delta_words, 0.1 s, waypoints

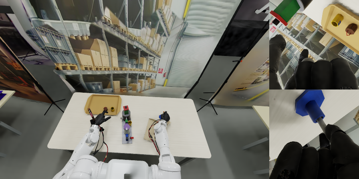R 356 1179 678, -27 33 90, -96 1 -29, 7, tips 21 -128 197, 18 -146 190, -3 -123 128, 10 -123 116, 29 -121 107. L -219 1008 551, 82 26 51, -53 0 85, 45, tips -14 117 224, -10 169 206, -14 122 126, 0 125 114, 14 123 106. Camera 1255, 2 75 66, 100 -3 0

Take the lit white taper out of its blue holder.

R left 1 up 12 tipaway 0 close 5 L right 0 tipaway 0 open 2t502501500i501499500
